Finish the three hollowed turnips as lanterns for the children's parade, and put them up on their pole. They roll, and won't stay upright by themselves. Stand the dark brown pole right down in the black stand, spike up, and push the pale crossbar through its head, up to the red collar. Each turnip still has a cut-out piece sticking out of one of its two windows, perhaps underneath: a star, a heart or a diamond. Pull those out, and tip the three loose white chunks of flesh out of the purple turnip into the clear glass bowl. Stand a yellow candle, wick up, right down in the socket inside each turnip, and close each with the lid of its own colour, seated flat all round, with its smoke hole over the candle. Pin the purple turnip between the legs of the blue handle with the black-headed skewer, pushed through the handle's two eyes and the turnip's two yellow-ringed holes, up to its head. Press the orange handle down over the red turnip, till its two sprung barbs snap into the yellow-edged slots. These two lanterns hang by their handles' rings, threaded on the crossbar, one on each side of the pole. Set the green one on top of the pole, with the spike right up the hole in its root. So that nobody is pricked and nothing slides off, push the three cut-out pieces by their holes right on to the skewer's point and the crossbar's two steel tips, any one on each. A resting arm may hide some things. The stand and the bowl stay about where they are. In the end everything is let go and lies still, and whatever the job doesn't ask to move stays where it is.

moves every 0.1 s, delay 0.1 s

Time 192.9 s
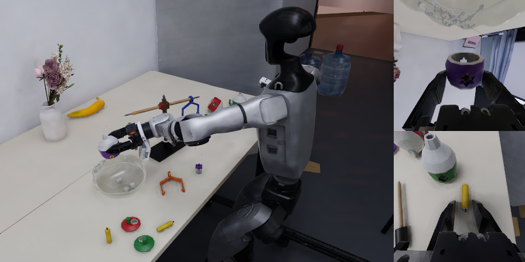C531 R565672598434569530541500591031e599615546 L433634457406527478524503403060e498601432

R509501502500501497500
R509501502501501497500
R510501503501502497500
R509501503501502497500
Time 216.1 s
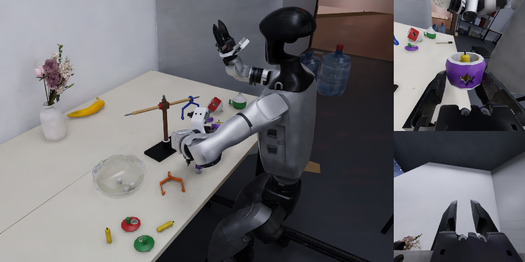C531 R514568553459409498555474579025e574618548 L520642494569525568572473436060e503611424

R490506536477503493500
R490508536477504493500
R490512534478504493500
R491514532479504493500
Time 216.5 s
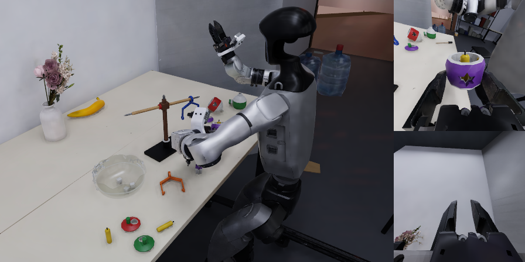C531 R511571565452416524556492583025e575619548 L520642494569525568572473436060e503611424

R491518530479504492500
R491521527479504491500
R492525525479505490500
R492527522480505490500
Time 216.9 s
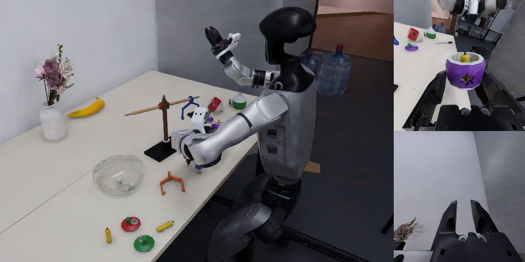C531 R507579575446430547559508580025e576620548 L520642494569525568572473436060e503611424

R492530519480505489500e503505498
R493531517481505489500
R495533514481505488500
R496533512482505488500
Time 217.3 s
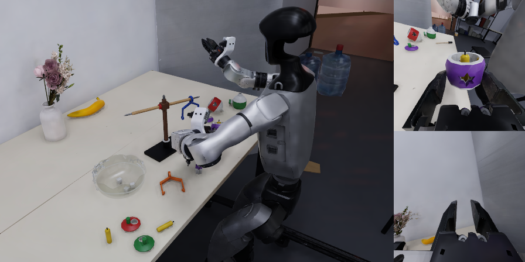C531 R504592582441453565566518573025e577621547 L520642494569525568572473436060e503611424

R496537507482504488505
R496538504483504487505
R497526501489503491500
R498526498490503491500
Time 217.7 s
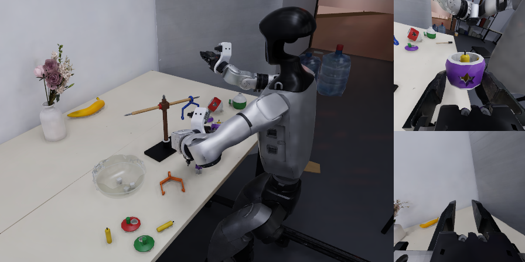C531 R503606584440477576573523565030e578622547 L520642494569525568572473436060e503611424

R499531497488503490500
R499525497490502491500
R499526495490502490500
R500531492489502489500
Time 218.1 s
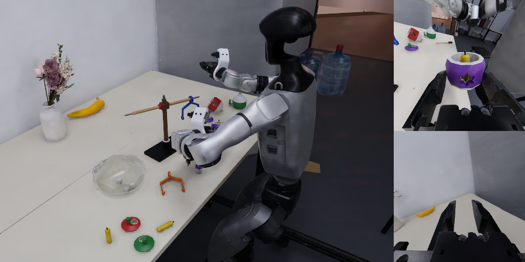C531 R503616583441495580578523559030e578623546 L520642494569525568572473436060e503611424

R500528492491502490500
R501528490491501489500
R501530488490501488500
R501528488491501489500e496509494
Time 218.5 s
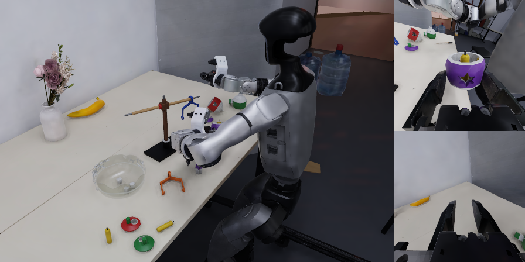C531 R504628580444514582582520553030e577625545 L520642494569525568572473436060e503611424

R501528486491501489500e496510493
R503529486492502489500
R503524488493501490500
R504527484492500488500
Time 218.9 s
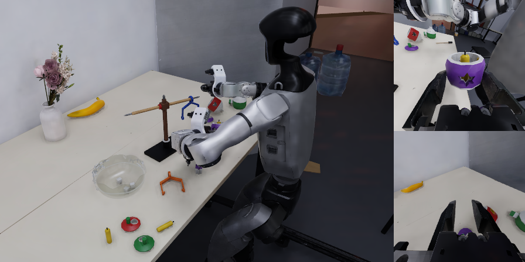C531 R505640575448531580585515550030e576628542 L520642494569525568572473436060e503611424

R505529482492500487500
R504528481492500488500
R502517488495500492500
R502514491497499494500
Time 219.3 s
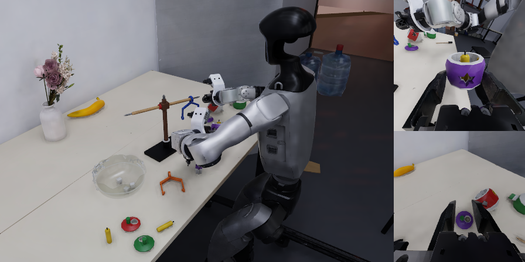C531 R507651568454546576587508548030e575630540 L520642494569525568572473436060e503611424

R502512491497499494500
R501512490497499494500
R501510492498499495500
R500507494499499496500
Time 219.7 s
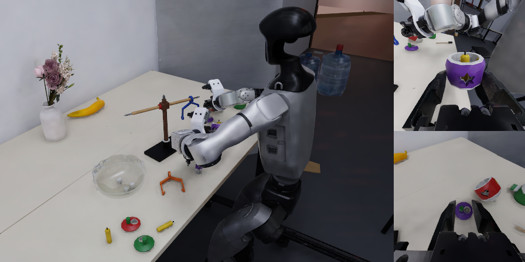C531 R508656565458553573588504547030e574632539 L520642494569525568572473436060e503611424

R500505495499499497500
R500505495498499496500
R500505495499499497500
R500505495499499497500e498505495
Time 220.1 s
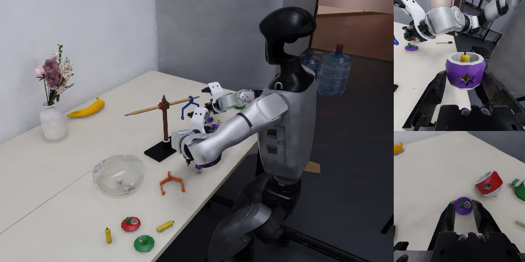C531 R509659563460557572588502547030e574632538 L520642494569525568572473436060e503611424

R498502496
R499499501
R499495504
R498496503
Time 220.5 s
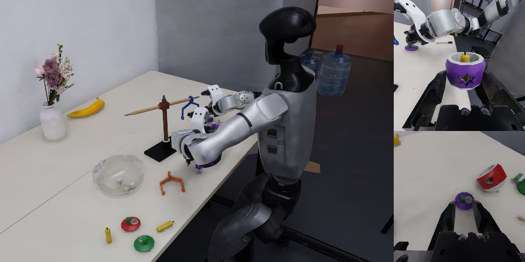C531 R509661561461560570588501548030e573634537 L520642494569525568572473436060e503611424

R498495503
R498496503
R498495502
R498495502
R498495502
R498495502
R498495502
R498496502
R498497501
R498497501
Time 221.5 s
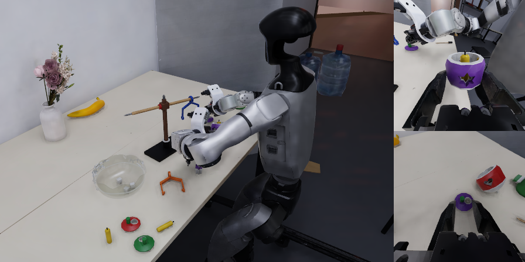C531 R509661561461559571588500548030e573634537 L520642494569525568572473436060e503611424

R499498501
R499498501
R499498501
R499498501
R499498501
R499498501
R499498501
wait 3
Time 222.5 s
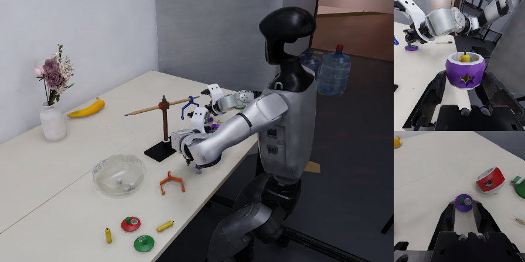C531 R509660562461558571588500548030e573633537 L520642494569525568572473436060e503611424

hold
R498507502
R497513503
R498517505
R498515503
R499512503
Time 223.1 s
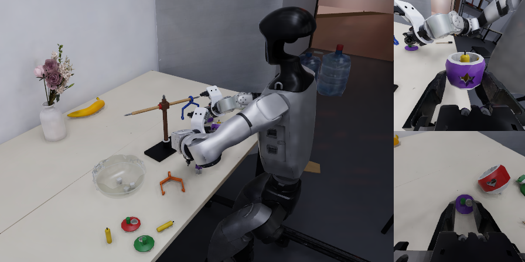C531 R507663563461558571588501548030e573634536 L520642494569525568572473436060e503611424

R498510503
R498509504
R497508505
R497507505
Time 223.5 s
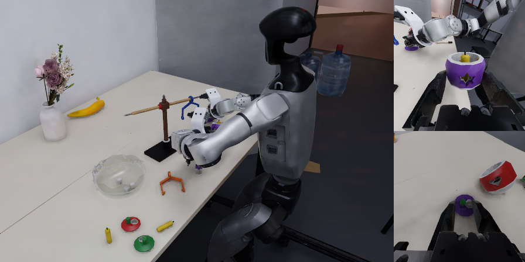C531 R507666565461558571588500548030e572634536 L520642494569525568572473436060e503611424

R497506503
R498504500
R499502499
R499501498
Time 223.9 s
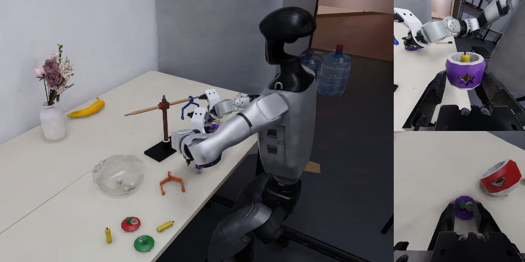C531 R506667566461558571588500548030e571634536 L520642494569525568572473436060e503611424

R499501498
R500501498
R500502498
R499502498
R499502498
R500502499
hold
R500501498
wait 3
R500502499
hold
hold
R500501500500500499470
R500501500500500499470
R500501499500500499484
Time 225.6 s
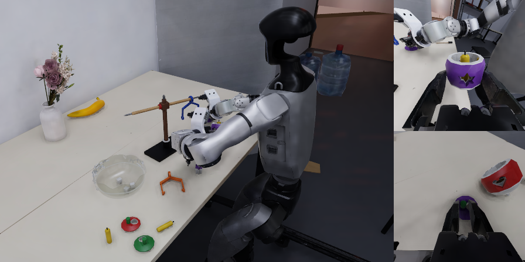C531 R506667566461558571588500548013e571634536 L520642494569525568572473436060e503611424

R500501499500500499490
R500501499500500499490
R500501499500500499490
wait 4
R500487498500499500491 L509502501505507501490
R500474497500498500490 L518504502510513501490
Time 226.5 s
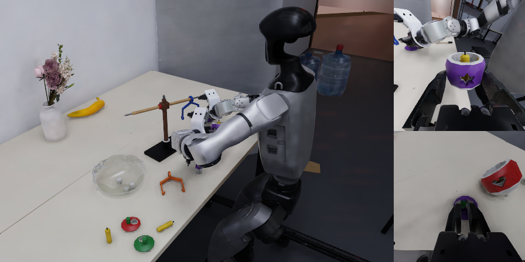C531 R506667566462558572588499548010e572634536 L521642494570524567571473435060e503611424

R502471493501491503490 L523507503514517502490
R504476491503484505490 L523508502515517503490
R506483488504480506490 L522508501515517504490
R504485486504478507490 L522508501515517504490
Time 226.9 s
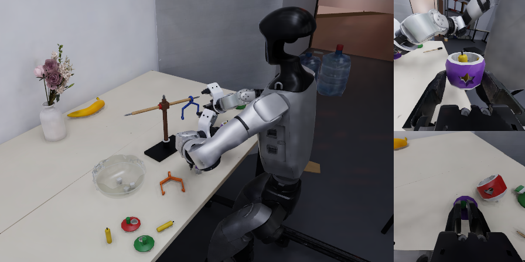C531 R508659565452555569582499558010e577631540 L529643496582515555557486419060e503619430

R504485485504477507490 L523509501515517503490
R504485486504477507490 L523509501515517503490
R504484485504477507490 L514507500509511502490
R505484486504478507490 L505504499503505502490
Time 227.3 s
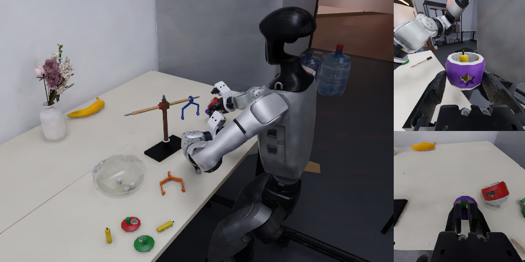C531 R511656560432549555563500578010e588626543 L537645497591508540540503408060e505625437

R505483487503478507491 L501502498
R504483487503478507490
R504482488503477506490
R505482487503477506491
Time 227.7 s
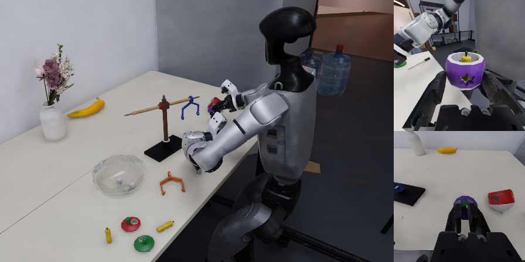C531 R513652554417543535539500592010e597619545 L538646497592509538538505407060e505626438

R506483487502477506490
R506483487502478506491
R506484489503478505491
R507485489503478504490
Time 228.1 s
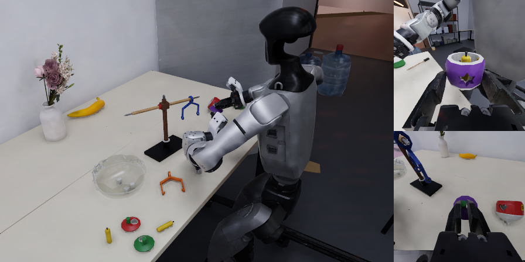C531 R516648549408538511511499599010e602612545 L538646496592509537537505407060e505626438

R507486489502478504491
R508486489502478503490e505492499
R509486489502478503491 Le496496502
R509487489503478502490 Le496495502
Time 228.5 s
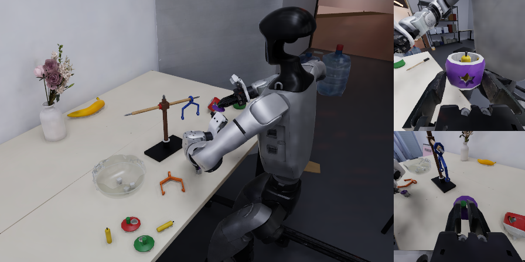C531 R518644543407535485483498599010e603608546 L538646496593509537536505407060e505626438

R509487489503478502490
R509487489502478502490
R509487488502478502490
R509488488502478502490
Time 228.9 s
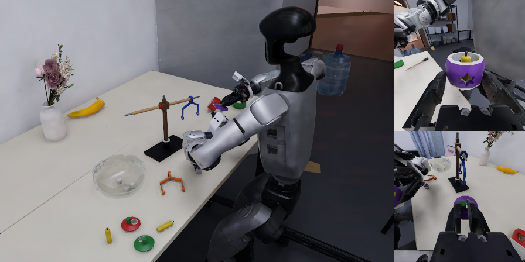C531 R522640537415533460456495590010e602607546 L539646496593509536536505407060e504625439

R510489487502478501490
R510490487502479500490
R511491485501479500490
R511491485501478500490
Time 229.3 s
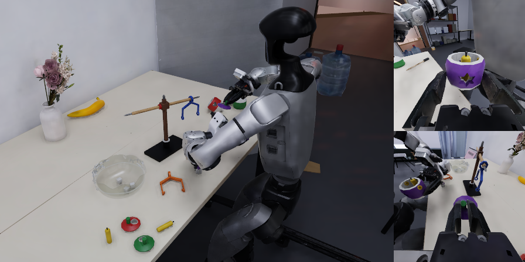C531 R525636531429533438432492573010e599607548 L538646496593509537536505407060e504625439

R511491484501478500490
R510491485502479500490
R511493484502479499490
R511493483503479499490
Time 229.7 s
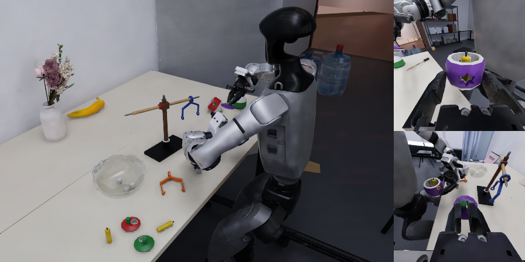C531 R528632525449534421414489551011e595608549 L538646496593509537537505407060e504625439

R511492482503479499490
R511492481503479499490
R510491479503478499490
R510492478504478499490 Le497496503
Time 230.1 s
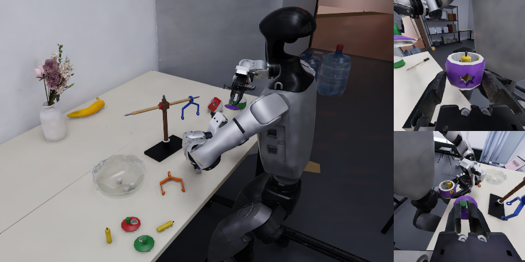C531 R532630517472538412404487525011e589609551 L538646496593509537537505407060e504625439

R511492477505479499490 Le497496503
R511492476505479499490
R511492474506479499490
R511492472507480499490e478487503
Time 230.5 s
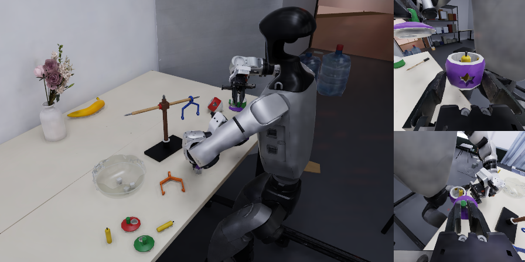C531 R535627509497545411401486496011e582609552 L538646496593509537537505407060e503624439

R508495482505488499490e487486503
R507497483503490498490
R506496483502491498490
R505493482503490499490
